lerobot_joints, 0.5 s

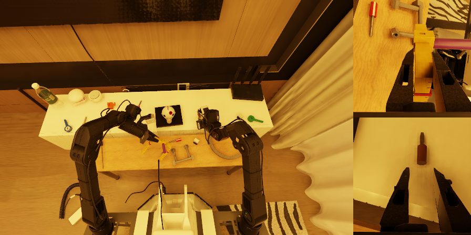R joints 20 112 -63 -33 -9 -4, 494 -168 47, 70 19 -69, 27 -96 1, 25. L joints -23 103 -90 46 -42 42, 326 86 161, -22 -78 -59, -82 -18 55, 18. Camera 34 -14 982, 45 0 -89, -1 -100 0
{"right_j1.pos": 19.8, "right_j2.pos": 112.0, "right_j3.pos": -63.4, "right_j4.pos": -32.6, "right_j5.pos": -8.6, "right_j6.pos": -4.4, "right_grip.pos": 25, "left_j1.pos": -23.0, "left_j2.pos": 102.9, "left_j3.pos": -89.7, "left_j4.pos": 45.9, "left_j5.pos": -42.2, "left_j6.pos": 41.9, "left_grip.pos": 18}

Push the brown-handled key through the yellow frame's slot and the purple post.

{"right_j1.pos": 19.1, "right_j2.pos": 116.5, "right_j3.pos": -67.5, "right_j4.pos": -33.6, "right_j5.pos": -8.3, "right_j6.pos": -3.9, "right_grip.pos": 26, "left_j1.pos": -23.0, "left_j2.pos": 102.9, "left_j3.pos": -89.7, "left_j4.pos": 45.9, "left_j5.pos": -42.2, "left_j6.pos": 41.9, "left_grip.pos": 0}
